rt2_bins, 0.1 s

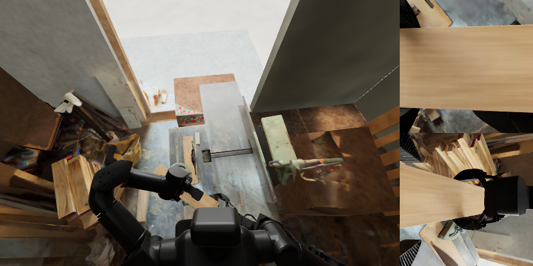R 192 -1 154, 52 74 -43, 82 -58 0, 105. L 283 132 99, 0 0 -100, -80 60 0, 98. Camera 65 43 1181, 49 -3 -87, -8 -100 -1

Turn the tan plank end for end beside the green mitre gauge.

0 136 124 136 131 126 131 0 128 128 128 128 128 114 119
